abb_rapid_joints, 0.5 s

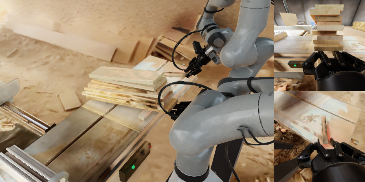R joints -33 9 -8 -158 89 141 23, 327 -431 19, 53 34 -78, 54 -84 0, 50. L joints -1 -56 -112 -169 42 152 28, 223 2 94, 97 1 -24, 1 -100 0, 39. Camera -166 848 866, 45 -67 -59, -83 -56 0
T_ROB_R: MoveAbsJ [-33.1,8.8,-8.4,-157.9,88.6,141.1,23.1], vmax, fine, tool0;
T_ROB_R: g_MoveTo 50.0;
T_ROB_L: MoveAbsJ [-1.2,-56.2,-112.2,-168.7,41.6,152.5,28.5], vmax, fine, tool0;
T_ROB_L: g_MoveTo 39.4;

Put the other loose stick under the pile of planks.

T_ROB_R: g_MoveTo 0.0;
T_ROB_L: g_MoveTo 38.9;
